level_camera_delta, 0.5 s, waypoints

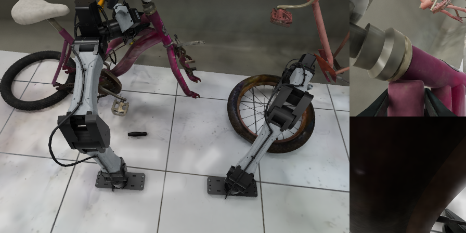R 526 847 661, 9 87 48, -47 47 -75, 79. L -105 457 630, 83 10 56, 40 59 -70, 33. Camera 918, 0 87 49, 100 0 0

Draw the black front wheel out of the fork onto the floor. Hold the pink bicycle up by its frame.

R500502500502498499501 L492476484502505494467
